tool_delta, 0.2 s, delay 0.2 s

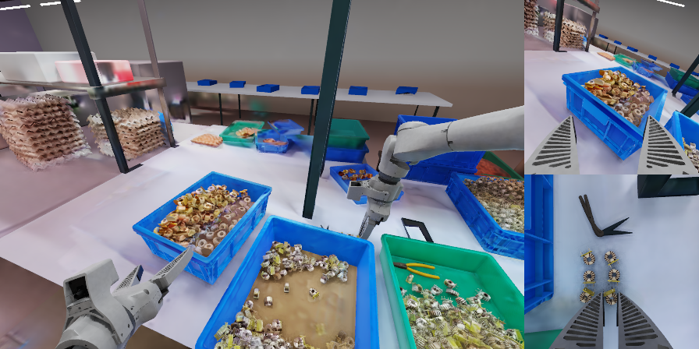R 353 563 538, -6 100 3, 38 0 93, 22. L -233 430 332, 0 38 92, 94 -32 13, 119. Base. Camera 594, 0 50 87, 100 0 0

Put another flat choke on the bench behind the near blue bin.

R504499508500501501513 L500500500 B500500500
